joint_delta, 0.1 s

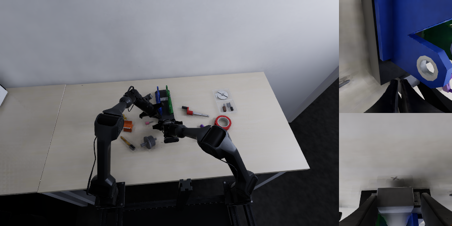R joints 52 128 -80 -53 32 -91, 376 33 34, 61 7 -79, -13 99 0, 46. L joints -13 132 -93 -43 62 5, 412 77 57, -7 -59 -81, 10 -81 58, 4. Camera -173 20 1005, 54 0 -84, -2 -100 -1

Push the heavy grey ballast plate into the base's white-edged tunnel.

R500500500500500500499 L500500500500500500501
